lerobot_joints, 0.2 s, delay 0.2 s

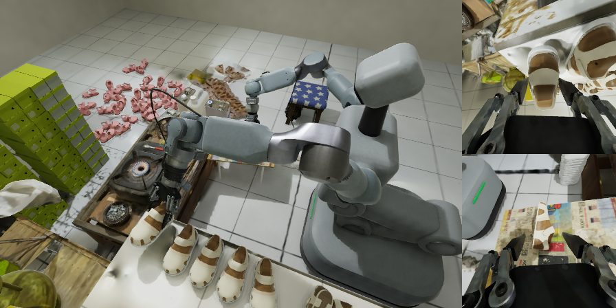R joints 27 41 -87 67 48 11 -73, 477 -224 42, -21 57 -79, 97 23 -9, 78. L joints -88 -63 137 -77 -14 -2 78, 544 534 405, 13 67 -74, -96 28 9, 59. Camera 220 738 1093, 24 -59 -77, -93 -37 0
{"right_j1.pos": 27.1, "right_j2.pos": 40.9, "right_j3.pos": -87.2, "right_j4.pos": 67.1, "right_j5.pos": 47.8, "right_j6.pos": 11.1, "right_j7.pos": -73.0, "right_grip.pos": 77, "left_j1.pos": -88.1, "left_j2.pos": -62.6, "left_j3.pos": 137.1, "left_j4.pos": -76.8, "left_j5.pos": -14.1, "left_j6.pos": -2.4, "left_j7.pos": 77.7, "left_grip.pos": 58}

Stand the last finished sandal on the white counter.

{"right_j1.pos": 27.8, "right_j2.pos": 41.1, "right_j3.pos": -88.4, "right_j4.pos": 67.1, "right_j5.pos": 48.1, "right_j6.pos": 11.3, "right_j7.pos": -72.7, "right_grip.pos": 77, "left_j1.pos": -87.7, "left_j2.pos": -64.2, "left_j3.pos": 141.5, "left_j4.pos": -71.8, "left_j5.pos": -20.5, "left_j6.pos": -5.2, "left_j7.pos": 76.6, "left_grip.pos": 17}
